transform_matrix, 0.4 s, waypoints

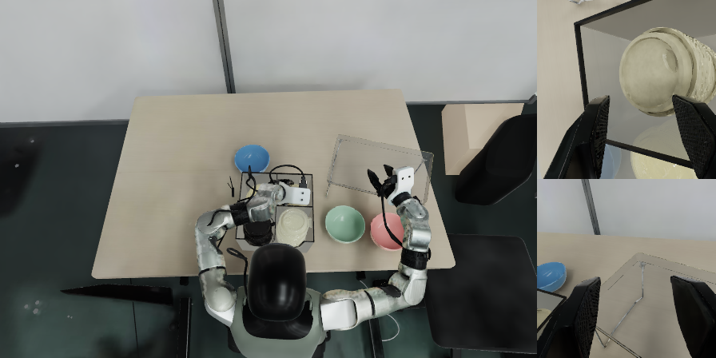R 385 -273 276, 91 39 -16, 38 -92 -9, 50. L 370 -32 154, 49 -39 -78, -83 7 -55, 45. Camera -122 11 1078, 50 3 -86, 5 -100 -1
right matrix: 0.184 0.377 0.908 0.385 -0.024 -0.922 0.387 -0.273 0.983 -0.093 -0.160 0.276; gripper: 0.050
left matrix: -0.269 -0.830 0.488 0.370 -0.917 0.066 -0.394 -0.032 0.295 -0.554 -0.779 0.154; gripper: 0.045

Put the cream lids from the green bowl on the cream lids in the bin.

right matrix: 0.184 0.376 0.908 0.385 -0.024 -0.922 0.387 -0.273 0.983 -0.093 -0.161 0.276
left matrix: -0.179 -0.893 0.414 0.353 -0.868 -0.054 -0.493 -0.027 0.462 -0.448 -0.765 0.185
